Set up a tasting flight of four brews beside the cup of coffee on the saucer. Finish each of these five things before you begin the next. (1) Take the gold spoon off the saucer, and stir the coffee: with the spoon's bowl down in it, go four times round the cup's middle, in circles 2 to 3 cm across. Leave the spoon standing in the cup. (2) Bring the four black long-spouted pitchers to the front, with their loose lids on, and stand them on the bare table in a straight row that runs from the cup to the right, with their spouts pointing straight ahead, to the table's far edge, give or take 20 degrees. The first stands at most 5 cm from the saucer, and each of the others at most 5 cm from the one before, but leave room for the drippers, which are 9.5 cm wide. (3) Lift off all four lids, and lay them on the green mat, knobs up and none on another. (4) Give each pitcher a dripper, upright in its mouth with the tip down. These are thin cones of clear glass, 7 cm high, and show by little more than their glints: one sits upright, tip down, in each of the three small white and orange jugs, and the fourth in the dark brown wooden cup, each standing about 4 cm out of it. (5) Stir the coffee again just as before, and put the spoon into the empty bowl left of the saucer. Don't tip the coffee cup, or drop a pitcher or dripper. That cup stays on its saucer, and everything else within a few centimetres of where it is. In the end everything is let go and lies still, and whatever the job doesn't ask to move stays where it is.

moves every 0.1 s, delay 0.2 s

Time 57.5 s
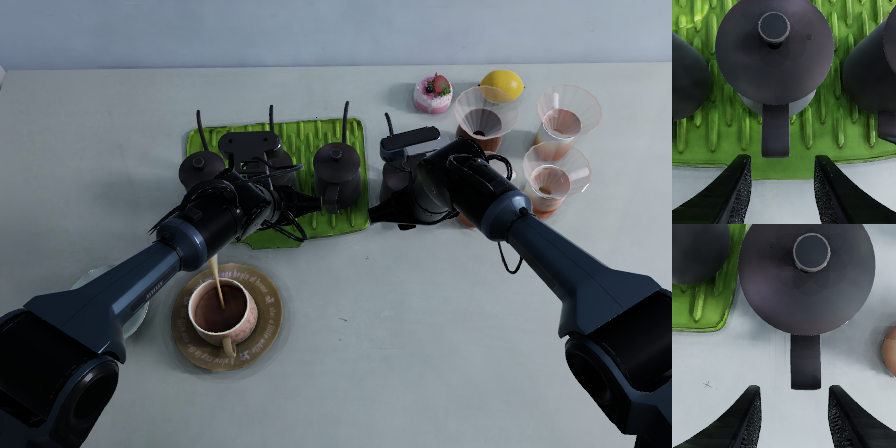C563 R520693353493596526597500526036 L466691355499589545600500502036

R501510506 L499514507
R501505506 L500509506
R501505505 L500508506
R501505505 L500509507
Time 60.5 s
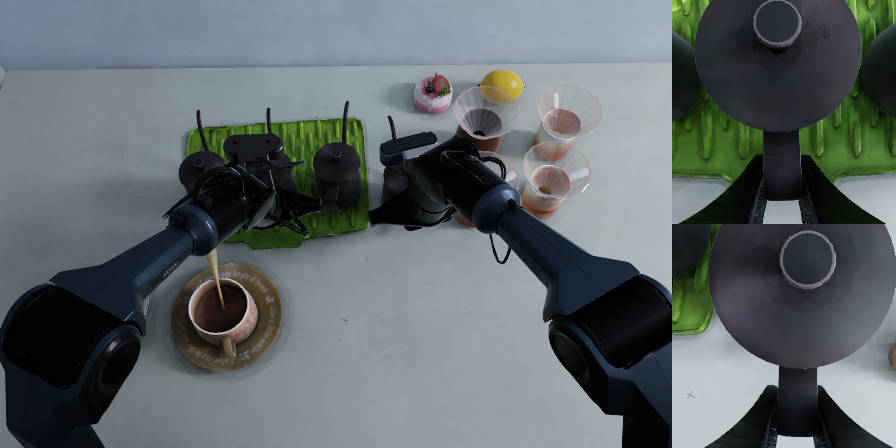C563 R522698352495598520597500524017 L465696355498592540600501503018

R503480464504503501490 L515488460502501500490
R503481466505503501490 L515491460
R505482468506503502490 L517491462
R507482469506504502490 L519491463
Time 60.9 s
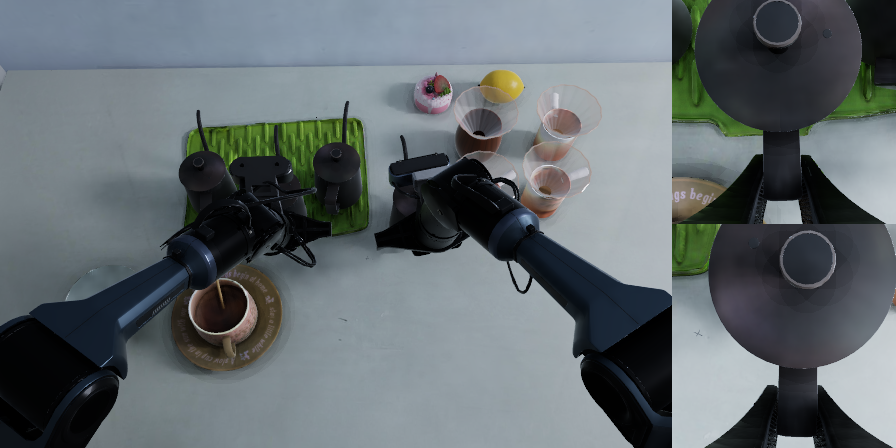C563 R524694336497598518598500519017 L471693340499592539600501502018

R512484471506504502490 L522491465503501500490
R516486473506504502490 L524492466
R520489475506504502490 L526493468
R523491477506504502490 L527494470502500500490
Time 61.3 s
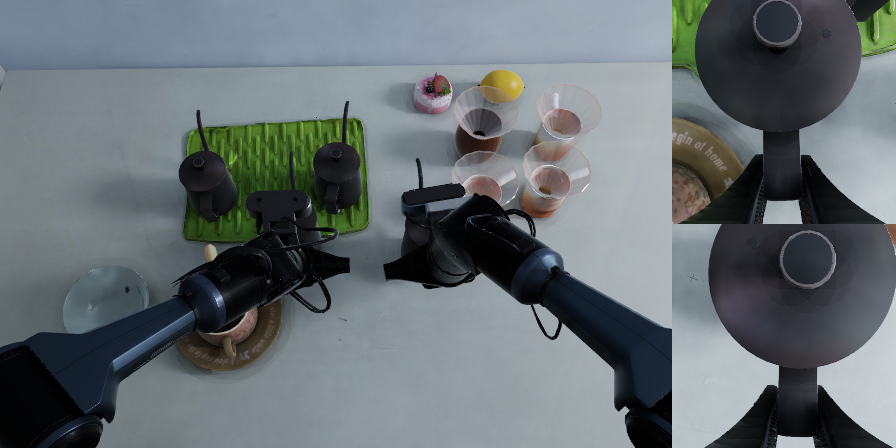C563 R528691325498598519599499514017 L477693329499592540600501501018

R526492480506503502490 L528494472
R527493482505503502490 L529494474502500500490
R530495485505503502490 L532495477
R532496488505504501490 L534496479
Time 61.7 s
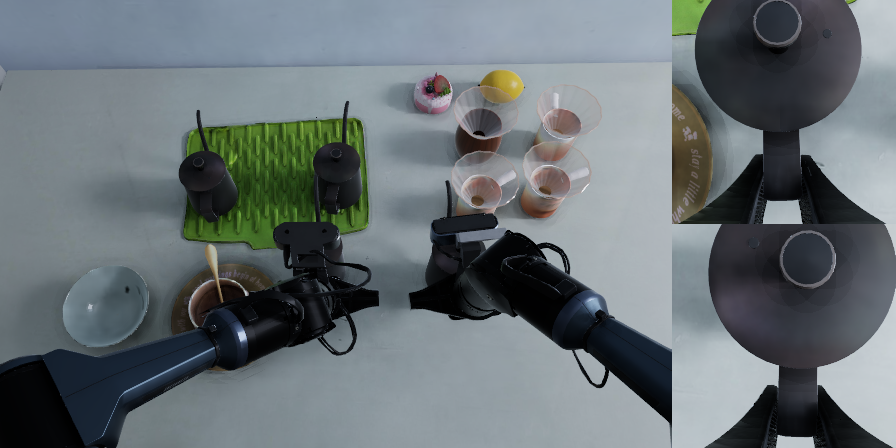C563 R538691314499598520600499509017 L488693318500592540600500500018

R534497490505504501490 L535497480502501500490
R534498490505503501490 L535496480
R535499491506503501490 L534496480
R535499490505502501490 L534496479
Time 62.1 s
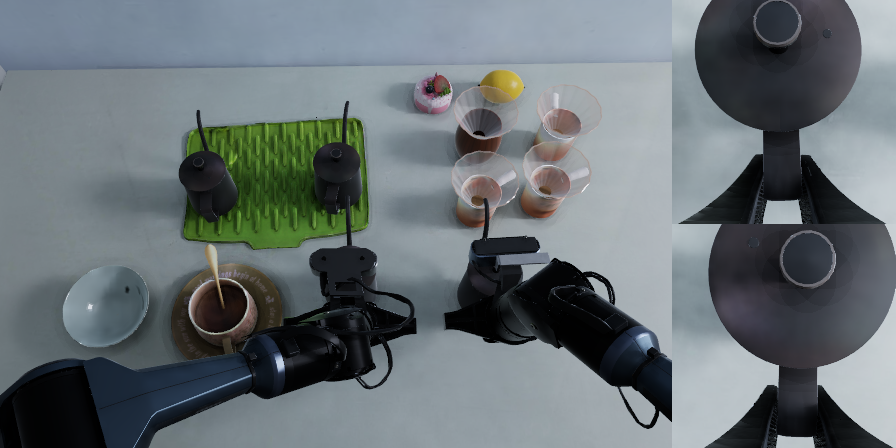C563 R550692308500598520600499502017 L501694310501592540600499498018

R534499491505502501490 L529502482
R530499493505501501490 L523507486
R521498496505501501490 L515507491
R514503499505500501490 L508505497
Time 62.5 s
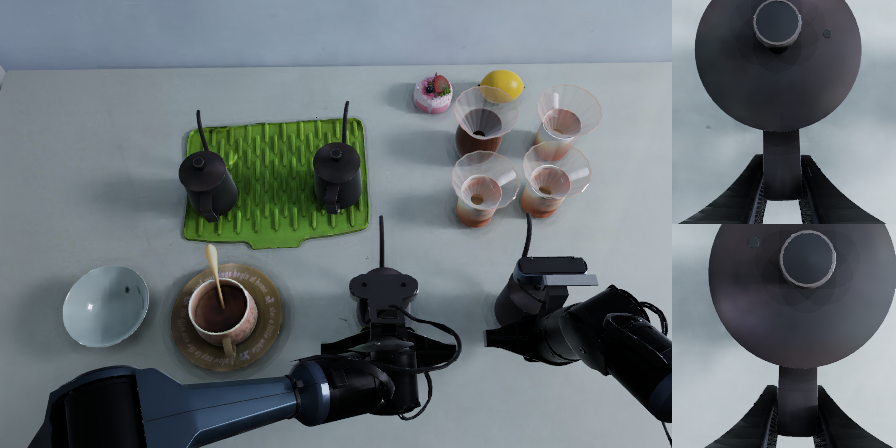C563 R561693302501598520600499498017 L510697303501592540600499498018

R510506501505500501490 L503502500
R507507502505500501490 L501500502
R506505503505499501490 L501499502503501500490
R504503505505499502490 L501499502
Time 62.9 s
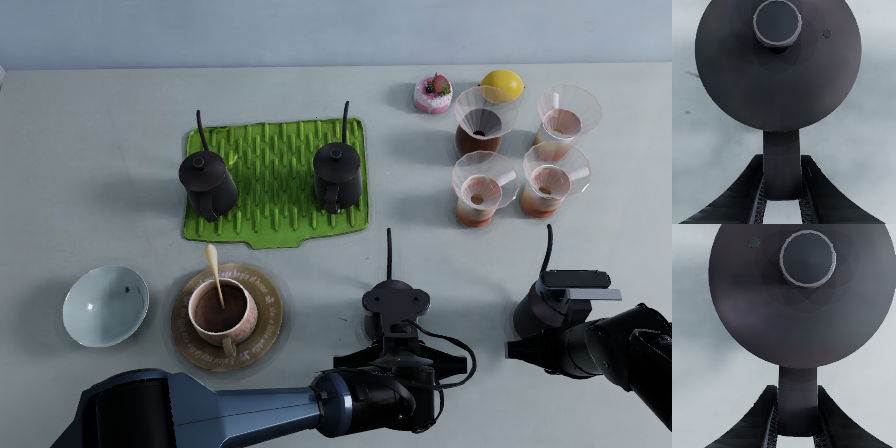C563 R565696300502598520600499496017 L511700302500592540600501500018

R502501506505499502490 L500499501
R500501507505499501490
R499503507505499501490
R499504507505499501490
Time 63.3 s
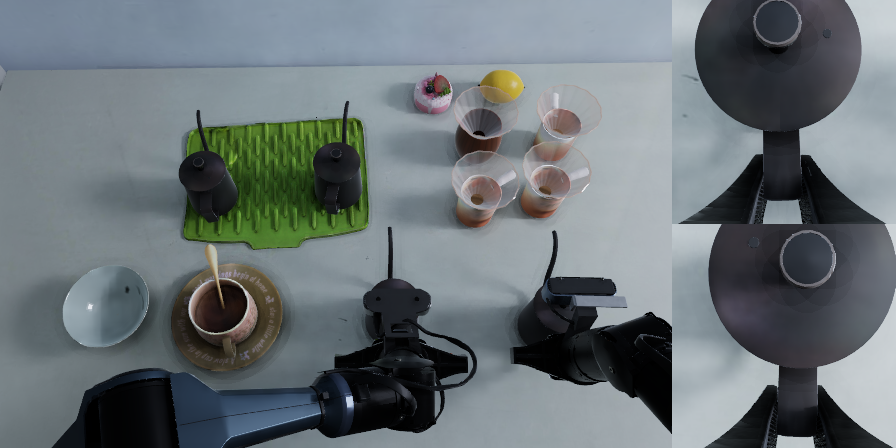C563 R566698299501598520600500496017 L512700302500591541600500499018

R499504506504499500490
R499502506504499500490
R499500506503499500490
R500500506503499500490
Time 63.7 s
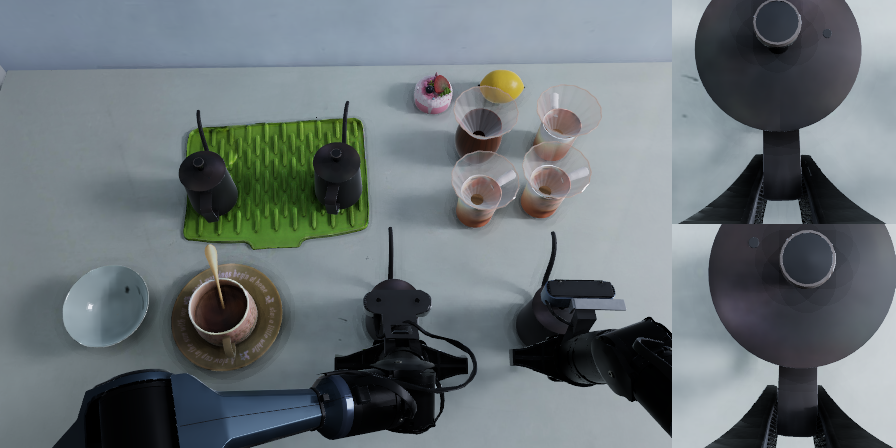C563 R566699300500598522600500496017 L511700302500591542600501499018

R500500505503499500490
R500500505503499500490
R500499504
R500499503
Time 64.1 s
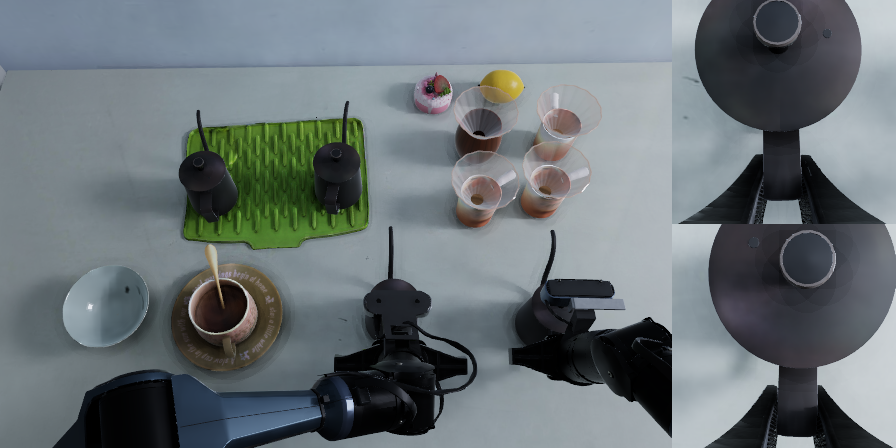C563 R566700300500597523600501496017 L511700302500591542600501498018

R500499502
hold
hold
hold
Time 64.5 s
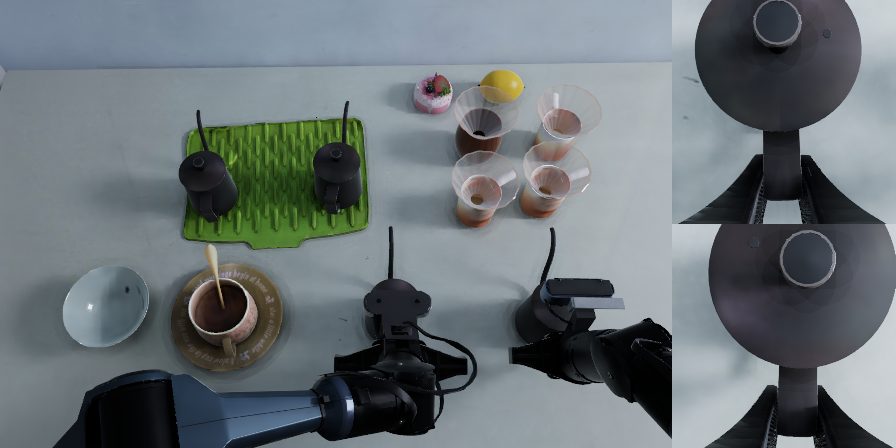C563 R566700301500597524600500497017 L511700302500591542600501498018

hold
R500500500500500500519 L500499500500500499520
R500500500500500500519 L500499500500500499520
R500500500500500500515 L500500500500500500516
L499504499
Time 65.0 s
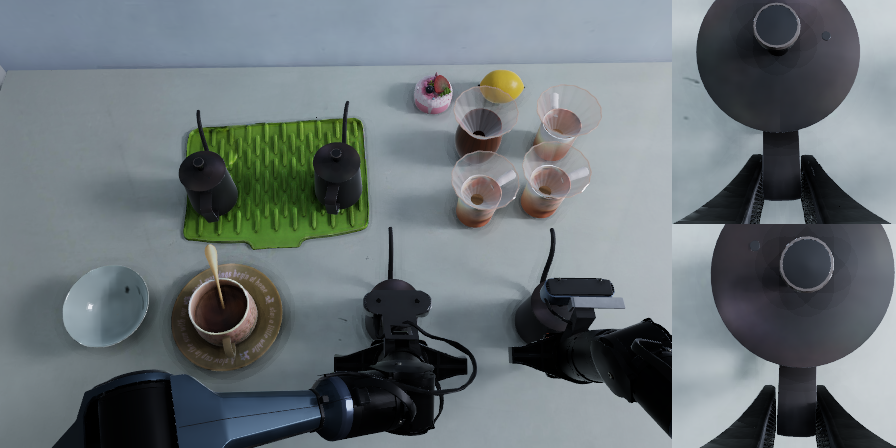C563 R566699302500597525600501497034 L512699303501590543600500498035

R501500498 L499505499
R501500498 L499504499
R501500498 L499504499
R500492497 L499496497
R500484495 L499487495
R495472497 L497475494
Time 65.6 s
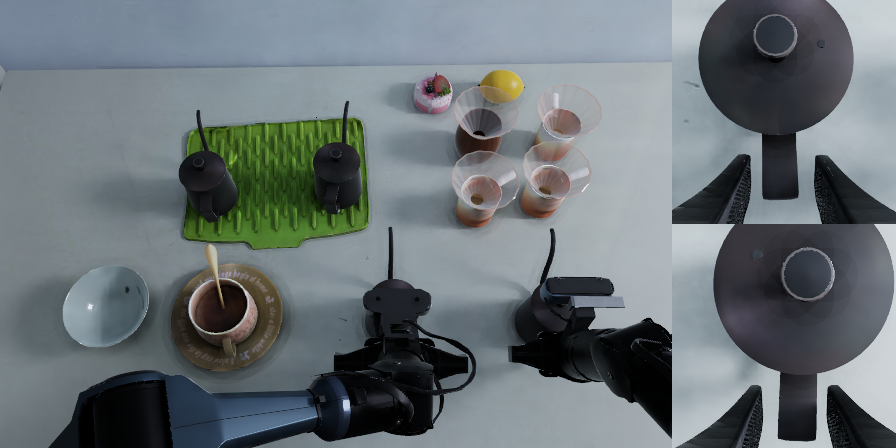C563 R566698302500597526600501497035 L512698302501590543600500498036

R491465498501500500500 L494462494
R482466504502501500500 L487458500501499500500
R476470509504502500500 L481460506
R472477514505502500500 L474470514502498500500
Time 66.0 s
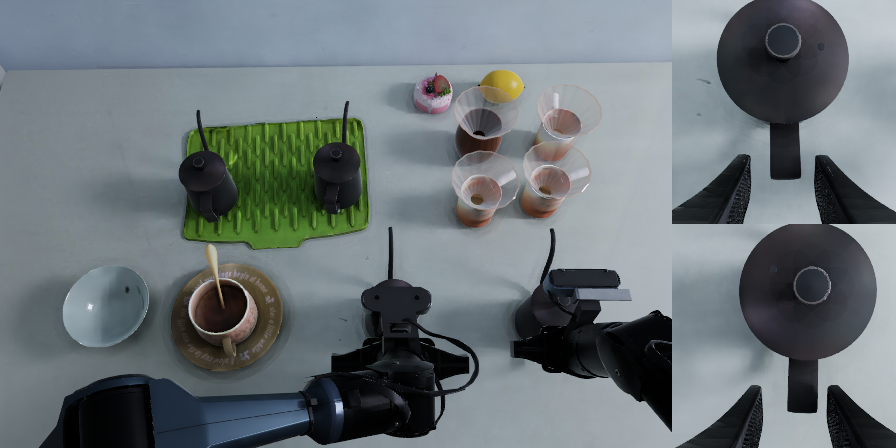C563 R563689302500596527600501497035 L510690301501590543600500499036

R470482517505502499500 L468477520502497500500
R468487519504502499500 L463485524502496501500
R467488520504503498500 L461491525502497502500
R467491521505503499500 L461495525503498502500
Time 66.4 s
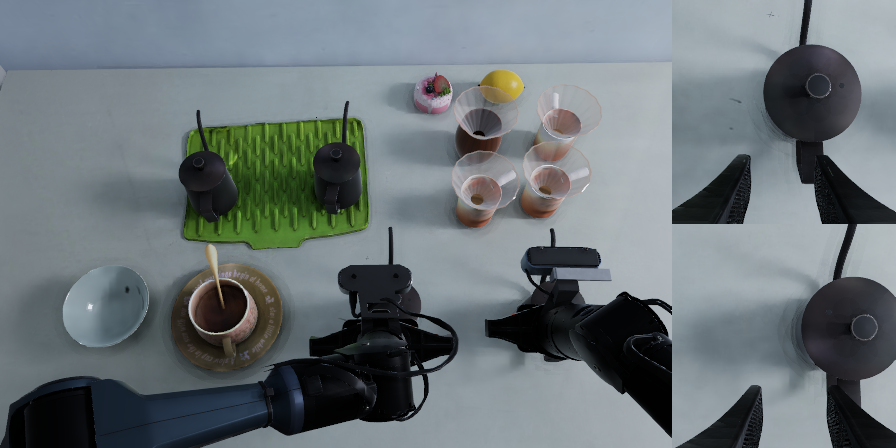C563 R553681308500594534600501496035 L502682306500590544600499502036

R467493521505503499500 L462496526503499501500
R466496521506502499500 L464496526503499500500
R465498522506502499500 L465496526503499500500
R464499523506502499500 L465497526504499500500
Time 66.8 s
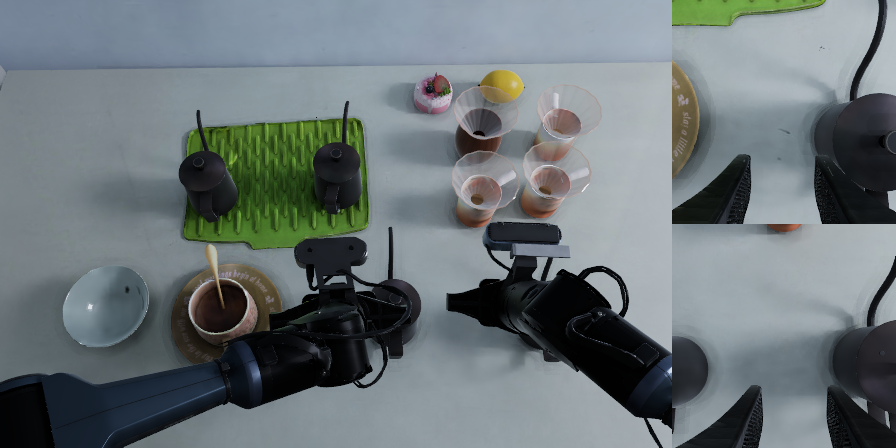C563 R541678317503591540600500493035 L488682316496589546600501506036

R462500524507502500500 L465497526504499500500
R462501524507501500500 L464497526504499500500
R462502524507501500500 L464496526503499500500
R462501524507501500500 L464496526503499501500
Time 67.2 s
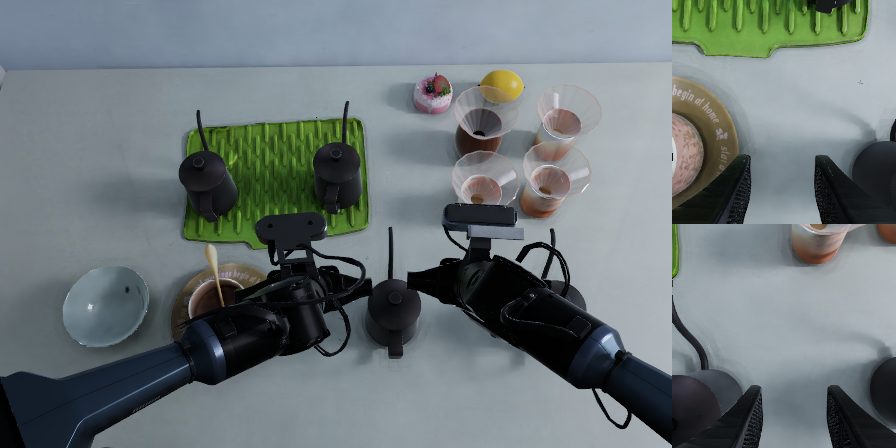C563 R532678324505589546600499491035 L479682323495588548600501509036

R461501524507501500500 L465496526504500501500
R461501524507501500500 L465497525504500500500
R462502523507501500500 L465497525504499500500
R464502522507502500500 L465496526503499500500
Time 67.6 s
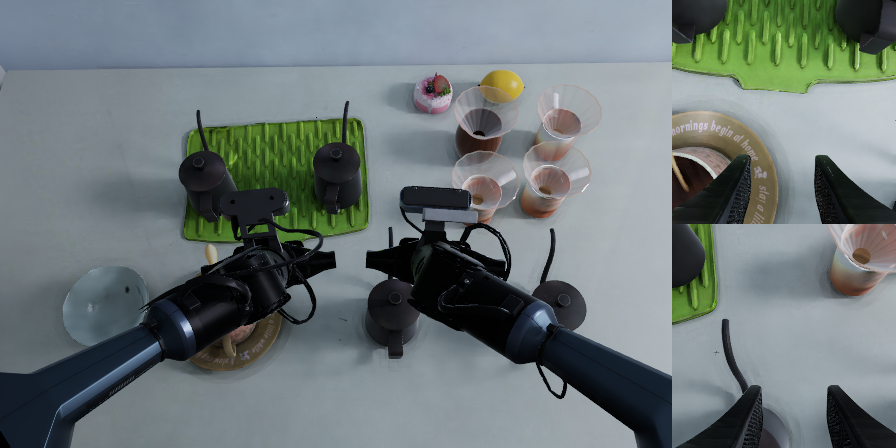C563 R520679332506585552599500489035 L467682332493587550599501512036

R465502522506502499500 L465496525503499500500
R465502522506502499500 L465496525503499500500
R466502522506502498500 L466497524503499500500
R467502521506502498500 L466498524503499500500
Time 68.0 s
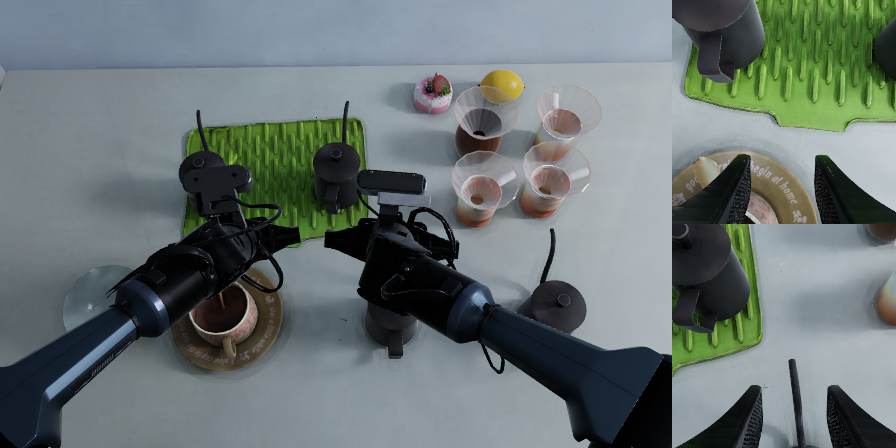C563 R506679342505580559599502488035 L454681341491585552599501514036

R470502519506502498500 L469498524503499500500
R479502513504502498500 L479499519
R483502511504502498500 L487498515
R485501509503502498500 L491497512
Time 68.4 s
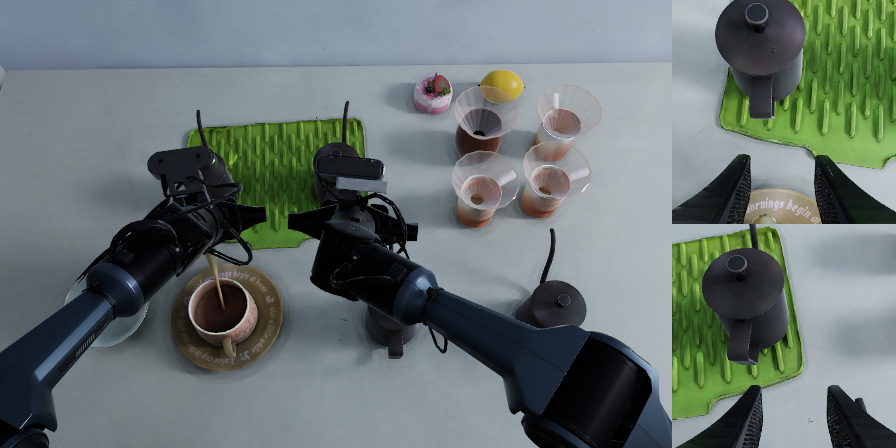C563 R497680348506577564599502488035 L445681347490584553599501517036

R486501509503502498500 L493497510502500499500
R488501507503501498500 L494497509
R491502506502501498500 L495498508
R492502504 L497498507
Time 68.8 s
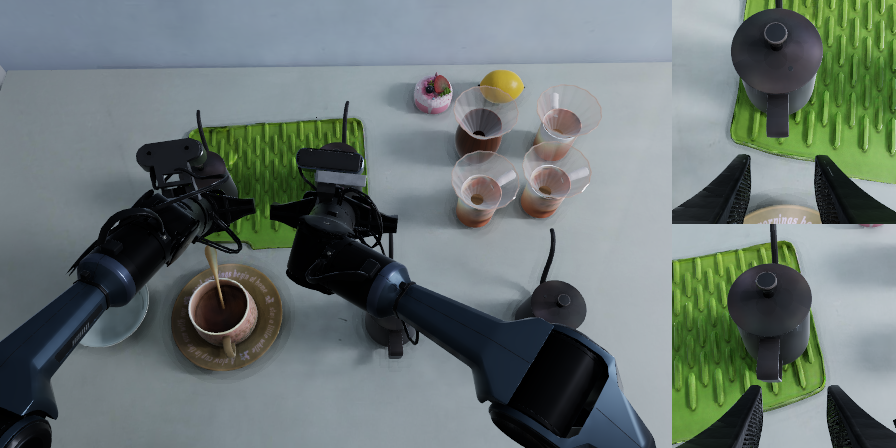C563 R491680352508574567599502486035 L442681349490584554599501516036

R493501504501501498500 L499498506
R494501503501501498500 L500497505
R494501503 L501497505
R494502502502501498500 L501497505
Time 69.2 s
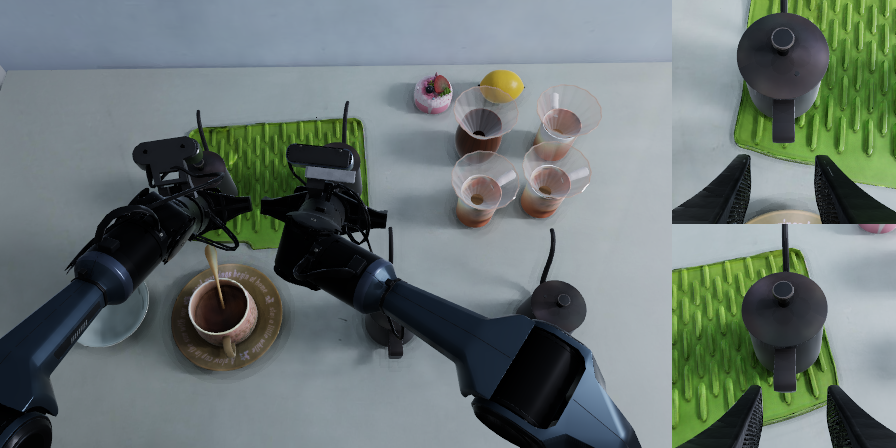C563 R489680354508573567599503485035 L442681350490584554599501516037

R497502501 L501497505
R499502499 L500498504
L500499502
hold
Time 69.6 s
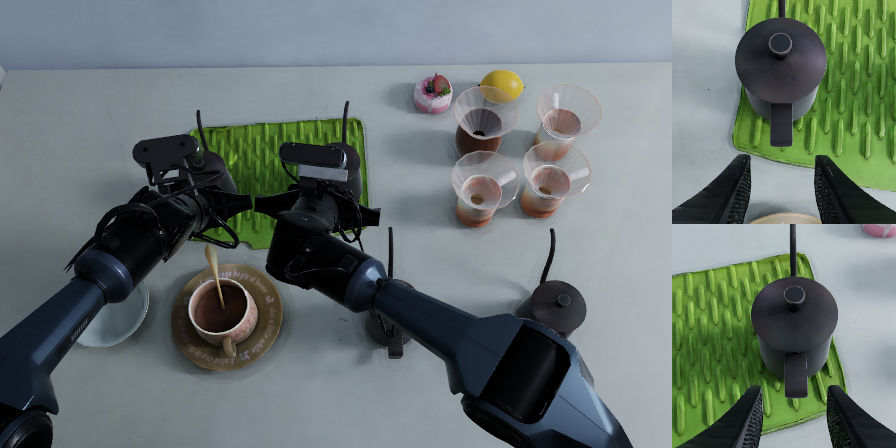C563 R487681355509572568599502485035 L442681351491583554599500516037

hold
hold
hold
hold
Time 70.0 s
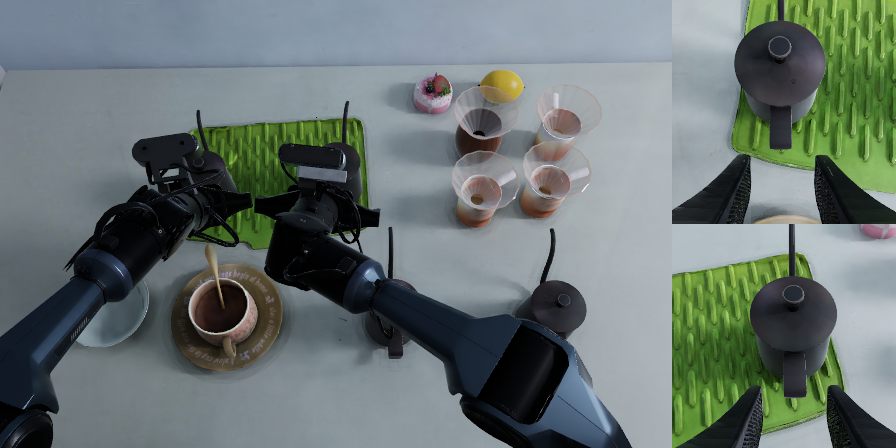C563 R488681354510572568599501485035 L442681351491583555599500516037

hold
hold
R500507501497500500500 L499507503498500499500
R500514503494500501500 L499514505495500499500
R500524504490500501500 L498524508491500498500
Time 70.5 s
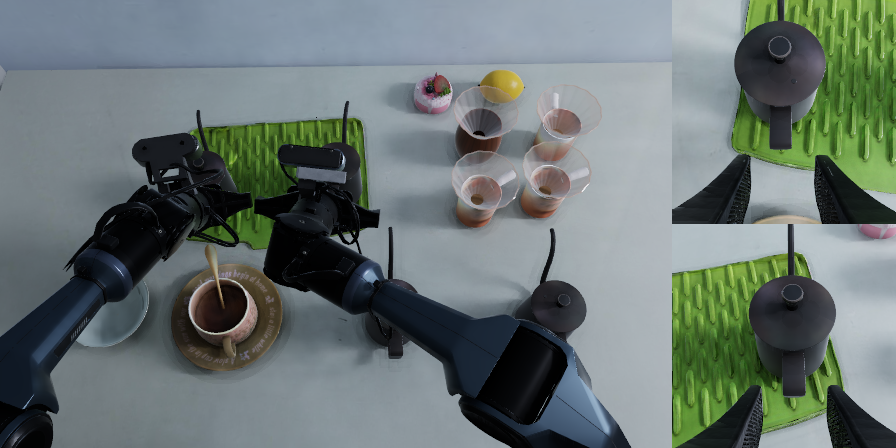C563 R487681354510573568599501485035 L442682352491584554599500516037

R502530505488500501500 L498528508490500498500
R503525505490500501500 L498522505492500498500
R503521506493500501500 L498519503494500499500
R502517507495499501500 L498516504495500499500
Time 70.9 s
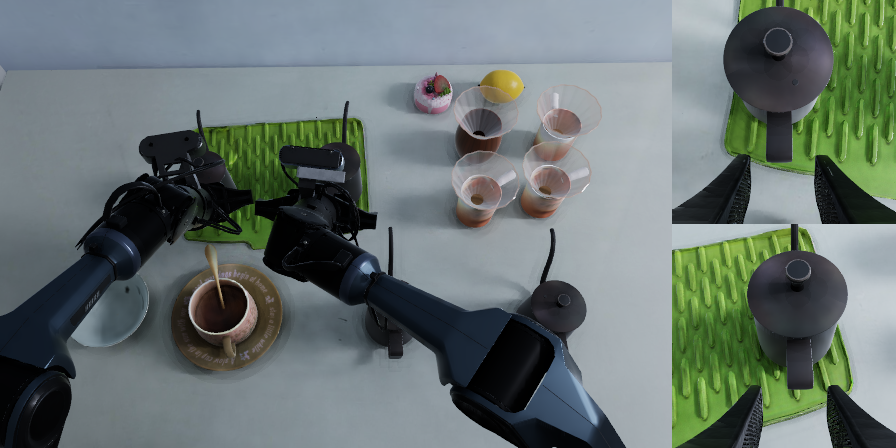C563 R487689355510579561599500484035 L442689354493588546599500516037

R501515507496499501500 L498515505496500500500
R500513507497499501500 L499513504
R499511507498499502500 L499511503498500500500
R498506506 L500506502
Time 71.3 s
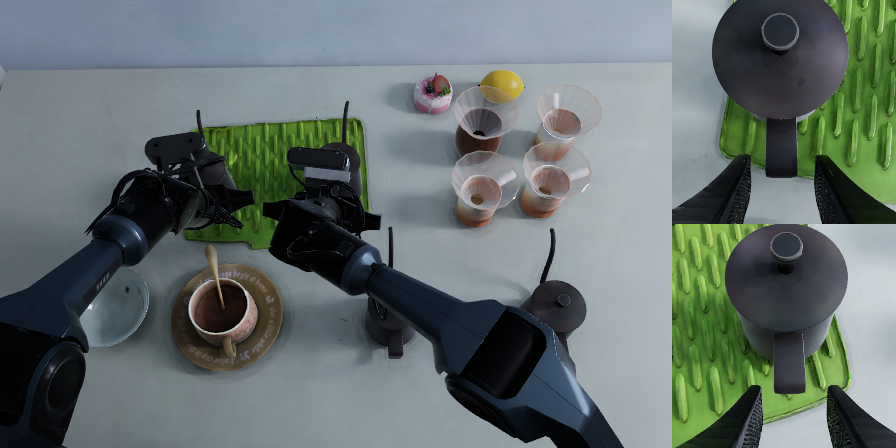C563 R489694357511582557599498483035 L441695356493591542599500516037

R498505506 L499505503
R498506507 L500506503
R497507507 L499507504
R498508508 L499508503
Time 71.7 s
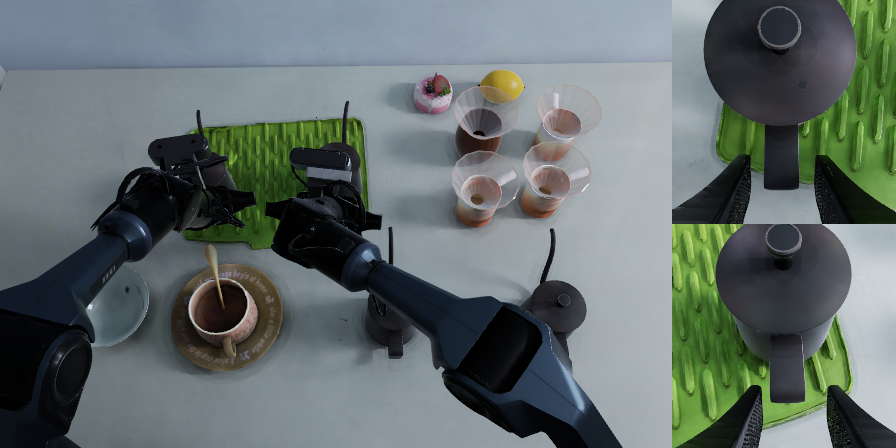C563 R489696358511582556599499483035 L441696357493591541599500516037

R498505506 L499505502
R498502505 L500502501
R498500504
R497500504
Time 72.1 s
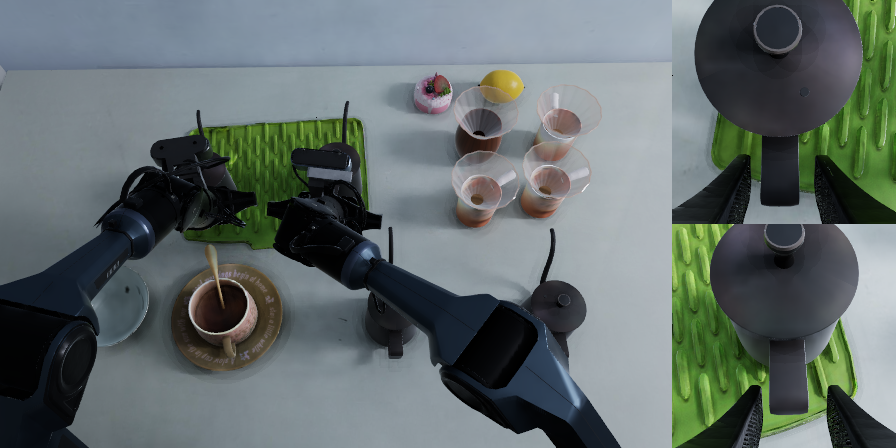C563 R489698359511582556599498483035 L441698357493591541599500516037

R497500503
R498500503
R499500502
hold
hold
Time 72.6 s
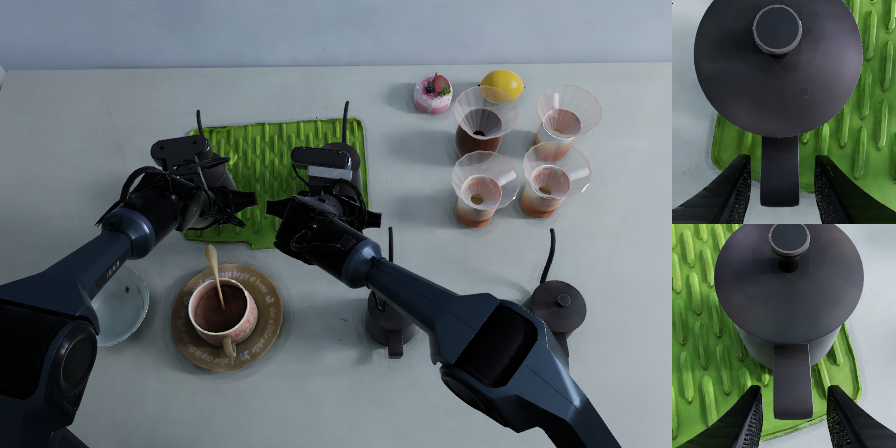C563 R489698359509582556599500484035 L441698357493591541599500516037

hold
hold
R500500499499500499465 L499500500500500500464
R501500500499500499465 L499500500500500500464
